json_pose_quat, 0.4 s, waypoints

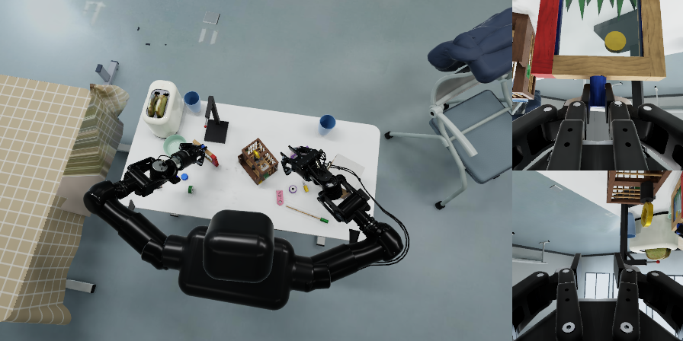R 434 -121 290, 61 59 -53, -72 70 -4, 38. L 448 237 159, 68 -42 -61, 52 85 -1, 16. Camera 10 -71 1444, 28 5 -96, 14 -99 -1
{"right": {"position": [0.434, -0.121, 0.290], "rotation": [0.453, -0.351, 0.802, 0.170], "gripper": 0.038}, "left": {"position": [0.448, 0.237, 0.159], "rotation": [0.426, 0.240, 0.863, -0.124], "gripper": 0.016}}

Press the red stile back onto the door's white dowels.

{"left": {"position": [0.448, 0.237, 0.149], "rotation": [0.427, 0.237, 0.863, -0.128], "gripper": 0.003}}
